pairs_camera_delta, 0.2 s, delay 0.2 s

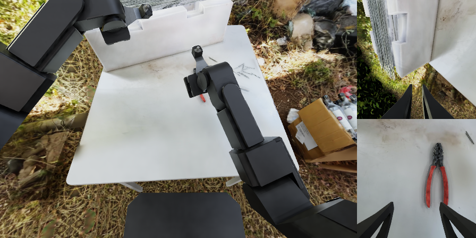R 69 -122 571, -16 -8 98, 93 -33 13, 67. L -193 -264 474, -29 -21 93, 29 91 30, 15. Base. Camera 546, 0 -50 -87

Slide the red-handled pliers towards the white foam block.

R: position x=+0 y=+0 z=+0 grip=-1 | L: position x=+0 y=+0 z=+0 rotation rx=+0.1 ry=+0.0 rz=+0.0 grip=-1 | base forward=+19 left=-5 turn_left=+0.0
